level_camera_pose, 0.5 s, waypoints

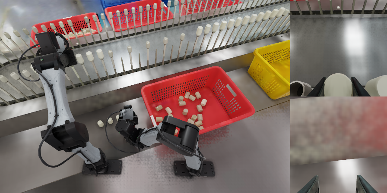R -121 779 401, -23 26 94, 97 3 23, 41. L -376 510 543, -24 62 75, 95 0 31, 28. Camera 874, -2 84 54, 100 2 0
R470695350477526594597503523041 L406628386476562575595500531028

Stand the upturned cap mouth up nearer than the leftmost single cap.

R470673350460519590591515538066 L411617375482554582592479534023
